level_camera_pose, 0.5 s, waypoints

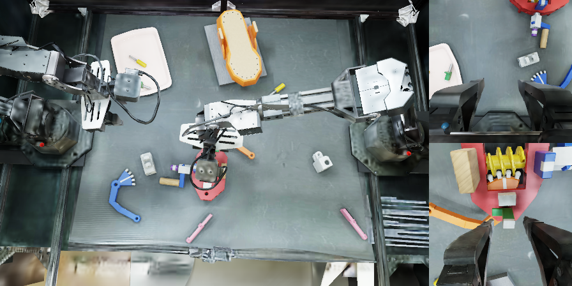R 0 865 245, -1 100 -2, -99 -1 12, 35. L -213 739 291, 32 95 -1, -3 0 -100, 45. Camera 937, 1 96 28, 100 -1 0
R500716311499600498401499512035 L447685323532595499497500400045

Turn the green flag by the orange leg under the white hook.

R500718311500600498401500513036 L447685323532595499498500400045
